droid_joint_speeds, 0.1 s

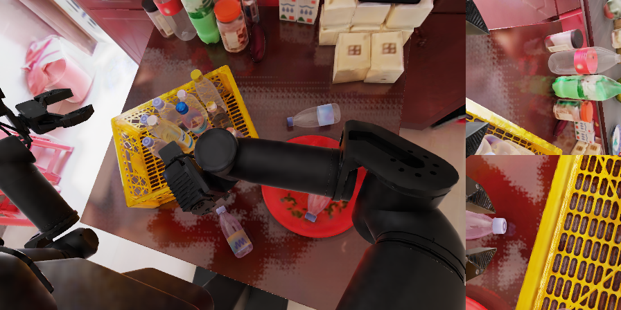R joints -63 -23 94 -113 -143 49 -80, 177 15 102, -9 3 -100, 77 -63 -9, 46. L joints 3 7 48 -129 -31 46 -90, 375 452 235, 76 -28 -58, -35 -94 -1, 103. Camera 195 -181 731, 19 27 -94, 25 -94 -22

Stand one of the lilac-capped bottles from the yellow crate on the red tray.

[-0.25, 0.25, 0.53, -0.02, 0.06, -0.50, 0.12, 0.55, 0.00, 0.00, 0.00, 0.00, 0.00, 0.00, 0.00, 0.00]
